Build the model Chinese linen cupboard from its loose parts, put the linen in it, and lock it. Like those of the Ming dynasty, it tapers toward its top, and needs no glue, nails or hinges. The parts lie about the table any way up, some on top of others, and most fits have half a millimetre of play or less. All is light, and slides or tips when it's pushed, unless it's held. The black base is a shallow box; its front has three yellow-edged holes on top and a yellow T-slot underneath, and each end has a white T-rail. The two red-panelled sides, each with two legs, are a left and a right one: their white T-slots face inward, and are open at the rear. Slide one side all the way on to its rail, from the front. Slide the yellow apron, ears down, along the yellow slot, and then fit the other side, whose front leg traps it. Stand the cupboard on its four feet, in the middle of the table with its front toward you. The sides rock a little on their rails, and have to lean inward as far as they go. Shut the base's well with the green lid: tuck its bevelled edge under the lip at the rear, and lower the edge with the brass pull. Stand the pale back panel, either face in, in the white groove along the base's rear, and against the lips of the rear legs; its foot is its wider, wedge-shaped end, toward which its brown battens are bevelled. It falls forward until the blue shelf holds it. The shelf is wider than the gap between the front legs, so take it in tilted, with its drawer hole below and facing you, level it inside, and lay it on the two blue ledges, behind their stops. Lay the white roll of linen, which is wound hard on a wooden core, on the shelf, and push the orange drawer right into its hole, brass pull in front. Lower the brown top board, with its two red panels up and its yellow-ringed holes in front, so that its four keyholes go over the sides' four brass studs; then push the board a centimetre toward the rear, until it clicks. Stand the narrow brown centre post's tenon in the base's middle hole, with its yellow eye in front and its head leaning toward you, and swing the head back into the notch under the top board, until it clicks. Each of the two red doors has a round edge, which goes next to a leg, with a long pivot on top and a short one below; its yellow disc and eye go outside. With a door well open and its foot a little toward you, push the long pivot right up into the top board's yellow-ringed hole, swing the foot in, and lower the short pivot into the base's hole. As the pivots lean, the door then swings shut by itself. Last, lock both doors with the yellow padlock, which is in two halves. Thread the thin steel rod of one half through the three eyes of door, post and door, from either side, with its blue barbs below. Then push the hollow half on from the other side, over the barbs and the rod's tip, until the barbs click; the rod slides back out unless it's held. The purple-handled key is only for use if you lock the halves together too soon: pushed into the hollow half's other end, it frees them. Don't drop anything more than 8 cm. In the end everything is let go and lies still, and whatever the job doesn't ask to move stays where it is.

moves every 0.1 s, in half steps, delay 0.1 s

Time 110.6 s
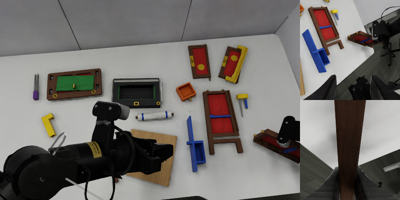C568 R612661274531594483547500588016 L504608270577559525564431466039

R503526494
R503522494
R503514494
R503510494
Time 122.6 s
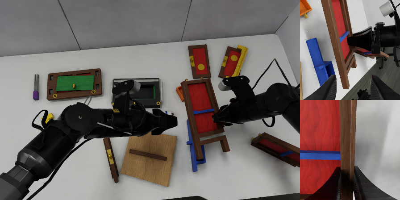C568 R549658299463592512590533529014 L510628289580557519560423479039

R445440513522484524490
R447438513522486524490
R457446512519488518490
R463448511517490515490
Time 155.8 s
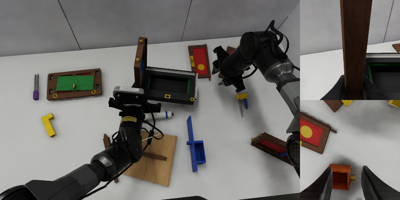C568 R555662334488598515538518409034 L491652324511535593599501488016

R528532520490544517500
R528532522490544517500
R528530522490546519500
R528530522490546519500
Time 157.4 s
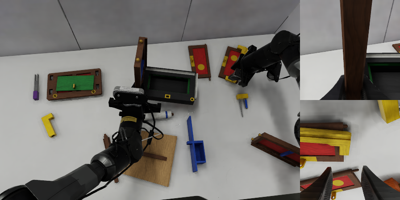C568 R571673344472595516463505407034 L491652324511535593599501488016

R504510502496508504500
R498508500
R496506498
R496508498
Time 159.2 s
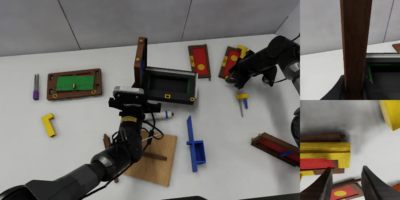C568 R571680344470594515457500410034 L491652324511535593599501488016

R492518501
R496520504502498500500
R497520506
R499516506502500498500
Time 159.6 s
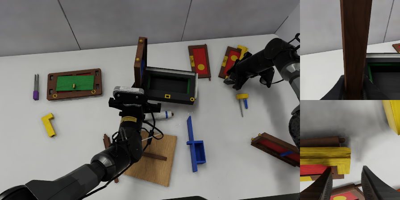C568 R570682344470594514457500410034 L491652324511535593599501488016

R500508504
R500504504
hold
hold
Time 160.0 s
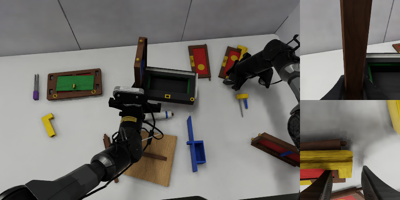C568 R570684345470594515456500410034 L491652324511535593599501488016

R500502502502498498466 L487486513502496500490
R500500500502498500466 L474470526506492501490
R498500500500498500481 L470464527506492503490
R498500498500498500487 L466466525506490503490
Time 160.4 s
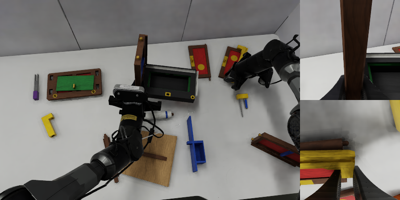C568 R570684345470594516456501410014 L491650325511534594599502488016

R498500498500500500487 L473482516502492502490
R498500498500500500487 L481496508500494502490
R498476496 L490504501
R498450496 L492504501
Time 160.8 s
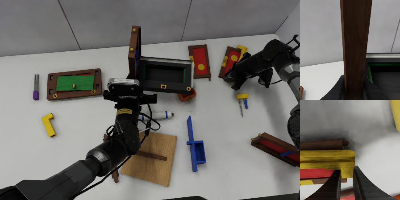C568 R570684345470594516456501410014 L487645328507531595600503492016

R500442500508494497490 L492504501
R499442506517488491490 L492504501
R501466510525480486490 L492504501
R503492512530474480490 L494502501
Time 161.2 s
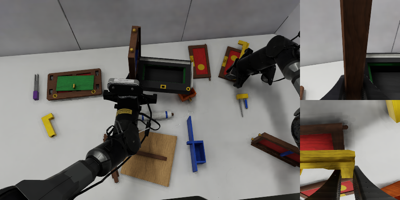C568 R569678345470594518459504409014 L487645328507531595600503492016

R507506515534472479490 L496502502
R511506515534472477490
R513502513536472475490
R513498513536472473490
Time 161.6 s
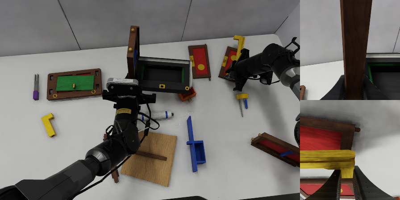C568 R569679346476593528474521406014 L486646328506531595600503493016

R515498511535472471490
R517496510535470471490
R517494508533470469490
R520492506533472469490
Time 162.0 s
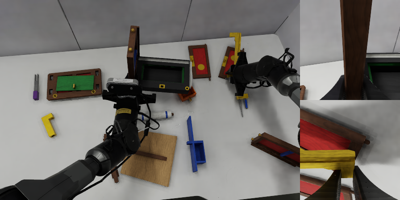C568 R571681346484590542495541409014 L486646328506531595600503493016

R520490506531472469490
R520488504531472467490
R522486502531472465490
R520486500529472464490
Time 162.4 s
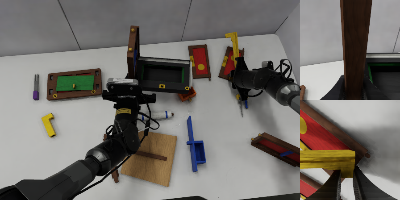C568 R574682345491585552517553417014 L486646328506531595600503493016

R520482498529472464490
R520480496529472464490
R521478492527472462490
R521476492527474462490
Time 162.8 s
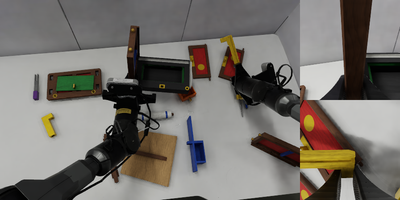C568 R576682342497579562539558428014 L486646328506531595600503493016

R519474490527472462490
R517474487525474462490
R515472485525474462490
R513470483524474460490
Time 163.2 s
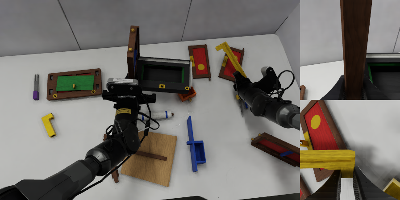C568 R579681339502572569557556440014 L486646328506531595600503493016

R514468479524476460490
R512466477524474460490
R512466475524476460490
R510464473524476460490
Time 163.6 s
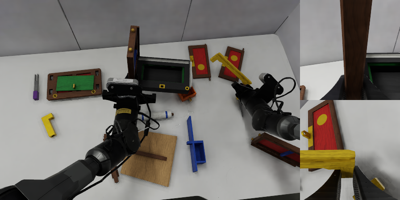C568 R581679334506563577578545457014 L486646328506531595600503493016

R507464470524476460490
R503462468522476460490
R499462464522476460490
R497460462522476458490
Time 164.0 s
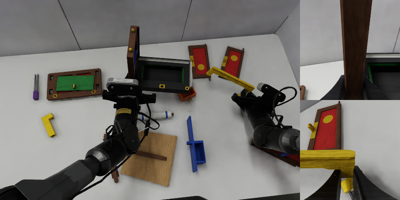C568 R582676327508555583591531472014 L486645328506531595600503493016

R492460457522476458490
R488460457520476460490
R490466471517482471490
R481468482514488479490
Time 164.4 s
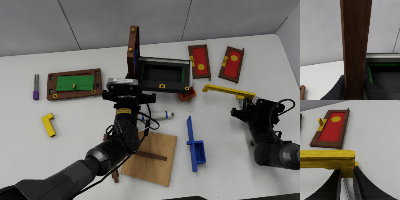C568 R581673320508547588598513484014 L486645328506531595600503493016

R475472490511492485490
R473474490511494487490
R485478493509500491490
R488482497508502497490
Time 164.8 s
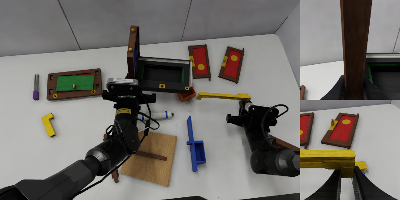C568 R576670316505542590600503493014 L486645328506531595600503493016

R490486503506502499490
R488488505
R487490507
R487492509
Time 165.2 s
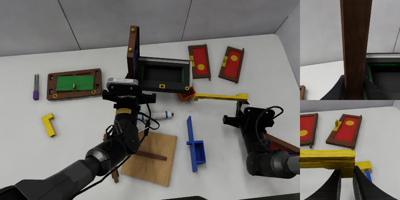C568 R573669316505542591600502493014 L486645328506531595600503493016

R489492509
R495492510
R499492510
R503492510
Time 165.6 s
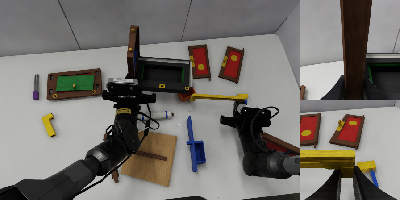C568 R571669316505541591600502493014 L486645328506531595600503493016

R503492508
R503494508
R503494508
R503494508
R502494504
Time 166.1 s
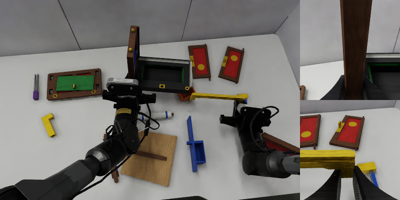C568 R571669316506541591600502493014 L486645328506531595600503493016

R502496502
hold
hold
hold
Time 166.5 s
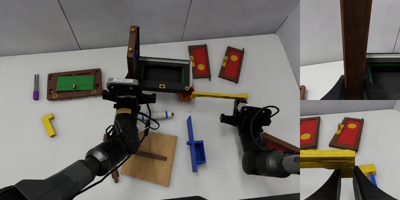C568 R572668317506540592600502492014 L486645328506531595600503493016

R496496504
R494494505504500502490
R490494505
R486496505
R484502503
R484508499
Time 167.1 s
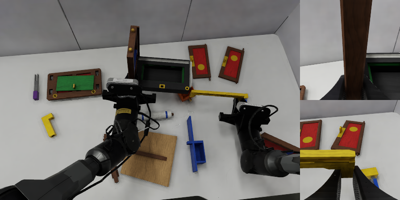C568 R571667318506538592600502492014 L486645328506531595600503493016

R488508497
R492504499
R496502500
hold
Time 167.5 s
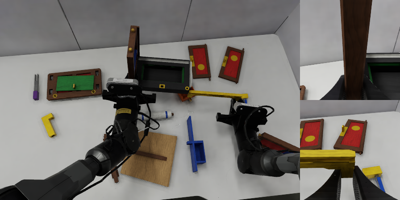C568 R569668318506538592600502492014 L486645328506531595600503493016

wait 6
R498496500
R496494500498500504490
R494494499498498502490
R494494499
R492500499
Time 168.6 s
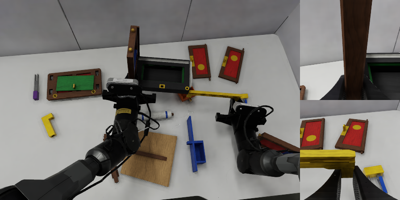C568 R568668318506539592600503493014 L486645328506531595600503493016

R492506497496498500490
R490506499
R490506499
R490502501500500498490
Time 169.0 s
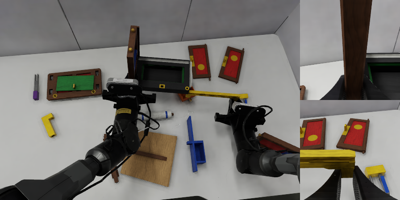C568 R567668318505539592600503493014 L486645328506531595600503493016

R492498501
R494498501
hold
hold
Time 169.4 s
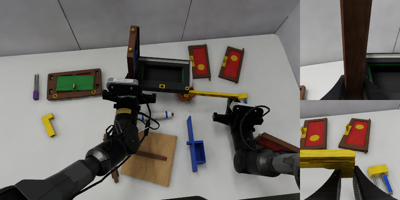C568 R566668318506539592600503492014 L486645328506531595600503493016

hold
R492502503500496500490
R483504507
R484504505498494500490
R483504507
R485504507498496500490
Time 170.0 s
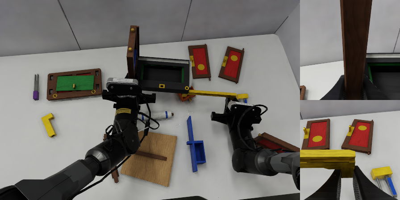C568 R565668319505539592600503494014 L486645329505531595600503493016

R483504507
R485502509500496500490
R485502509502496500490
R489502509
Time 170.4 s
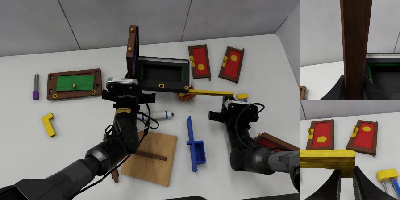C568 R562668320503538592600503495014 L485645329505531595600503494016

R492500505 L504500496
R494500503 L506500497
R496502502 L506502497
R496502502 L506500497
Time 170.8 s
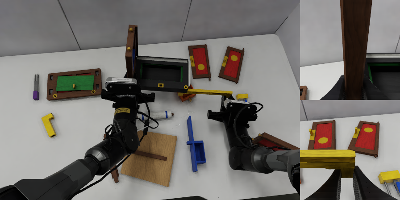C568 R562668320503538593600503496014 L485645329505531595600503494016

L506500497
L504502496
L504502496
L504502496
R492500501 L504502496
R488500499 L504502498
R484500499 L504500498
R482500498
R484498499
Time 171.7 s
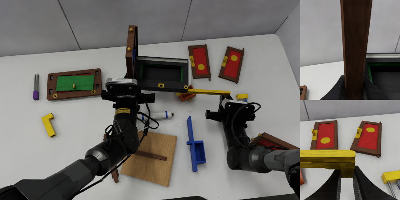C568 R560668321502538593600504496014 L485645329505531595600503494016

R482498498
R480498498
R478498500
R486500501
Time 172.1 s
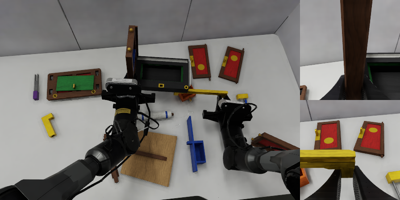C568 R558668320503537593600504496014 L485645329505531595600503494016

R490500499
R494500499
R494500499
R494500499
R496500500
R496500500
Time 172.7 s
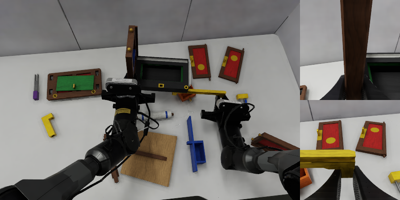C568 R557668320503537593600504496014 L485645329505531595600503494016

R496500500
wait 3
R490498499
R484498499
R480498498500500502490
R478498498
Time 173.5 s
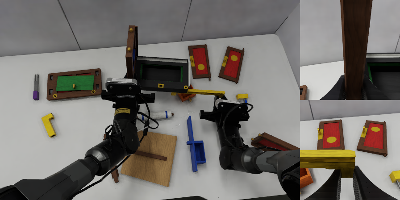C568 R556668320503538592600503495014 L485646329505531595600503494016

R482498498
R482496500
R480496500
R480496500
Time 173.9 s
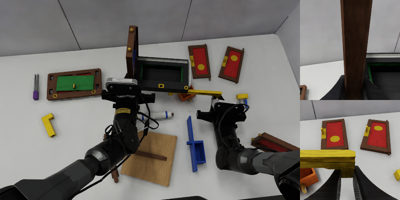C568 R553668320503539592600504495014 L485646329505531595600503494016

R484496501
R490496501
R494496499
R494498499
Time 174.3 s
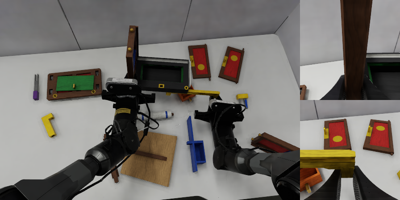C568 R552668320503539592600504495014 L485646329505531595600503493016

R494498499
R494498499
R496498500
R496498500
R496496500
R496498500
R496498500
R496498500
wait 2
R492498501
R486500501500502500490
R482500500
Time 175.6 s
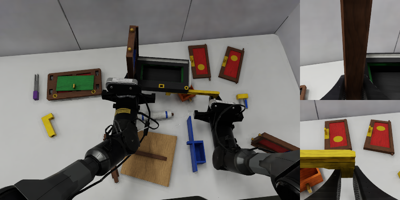C568 R551668320503538592600504495014 L485646329505531595600503493016

R480498502
R490500503
R492500503
R494502501
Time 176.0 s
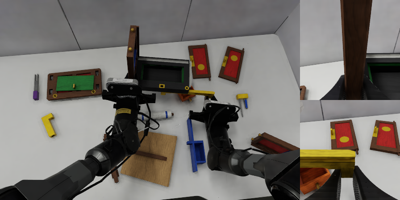C568 R547668320503538593600504495014 L486645328505531595600503493016

R490500503
R496502502
hold
R506504501
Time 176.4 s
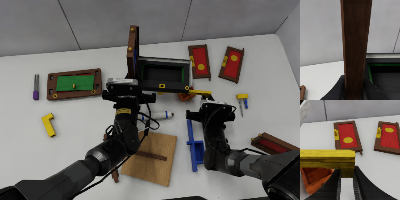C568 R545667320502537593600504496014 L486645328506531595600503493016

R508504501
R508504501
R508504501
R508504501
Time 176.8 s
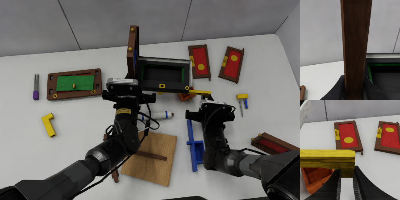C568 R545667320502537593600504496014 L486645328506531595600503493016

R508502501
R508502501
R508502501
R508502501
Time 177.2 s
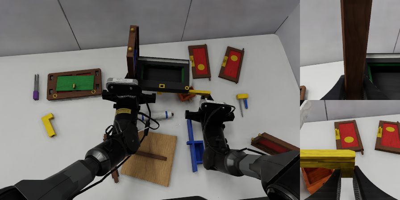C568 R544667320502538593600504496014 L486645328505531595600503493016

R508502501
R508502501
R508502501
R506502501
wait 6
R492500499
R480498500
R478498500
R476498500
R472498500
R468498501
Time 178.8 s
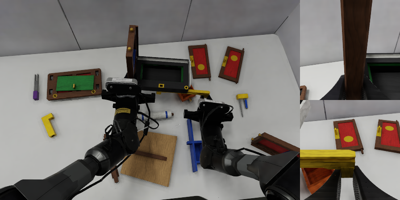C568 R544668320504538592600503494014 L485645329505531595600503494016

R468496499
R466496499 L504500498
R460494499502494498490 L506500497
R456494500502492498490 L504500496
